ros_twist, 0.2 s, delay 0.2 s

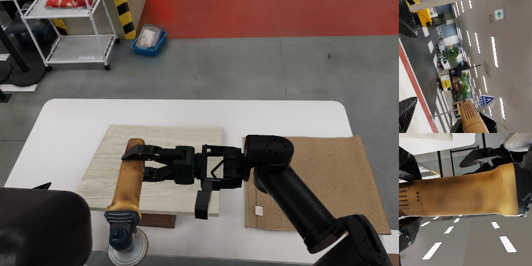R 363 34 282, -2 100 3, 13 -3 99, 48. L 327 189 223, 92 -36 17, -31 -91 -27, 86. Camera 17 -207 886, 59 10 -80, 7 -100 -7

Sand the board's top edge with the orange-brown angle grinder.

right_twist: {linear: {x: 0.000, y: 0.000, z: 0.000}, angular: {x: 0.00, y: 0.00, z: 0.00}}
right_gripper: {position: 0.006}
left_twist: {linear: {x: -0.011, y: -0.048, z: 0.027}, angular: {x: 0.41, y: -0.40, z: -0.39}}
left_gripper: {position: 0.085}
